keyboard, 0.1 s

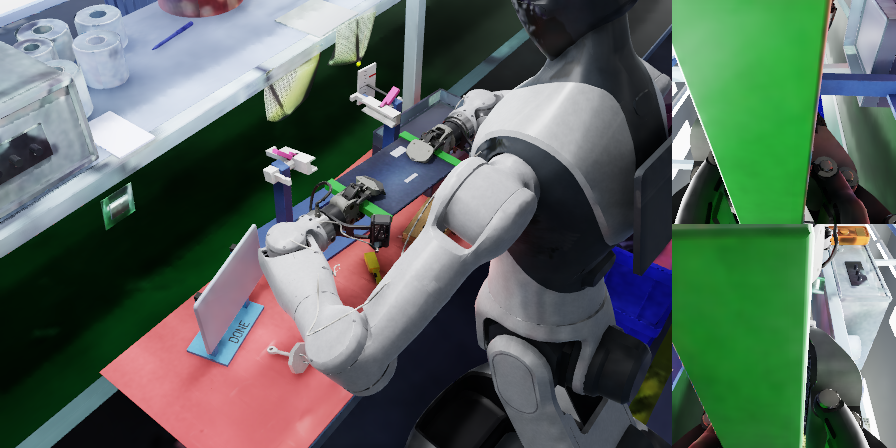R 173 857 1084, -68 1 -74, -2 -100 0, 12. L 82 854 989, 71 -4 70, 3 100 3, 12. Camera 1140, 0 69 72, 100 0 0

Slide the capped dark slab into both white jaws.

R> x3 L> x1
